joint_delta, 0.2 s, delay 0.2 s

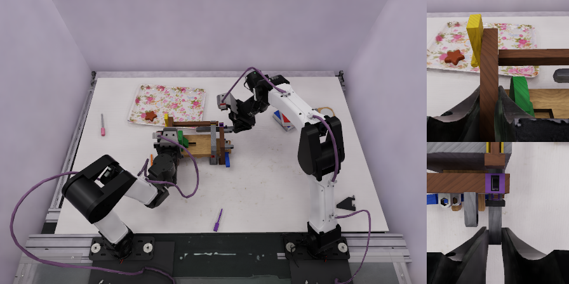R joints 22 123 107 -60 -37 -64, 396 -61 109, -3 63 -78, 100 2 -1, 13. L joints -39 94 19 76 -41 1, 350 164 125, 100 3 1, 3 -100 -1, 14. Camera -189 24 952, 53 -1 -85, 0 -100 0

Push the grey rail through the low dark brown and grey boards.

R512513525493507512497 L499502501501495503486
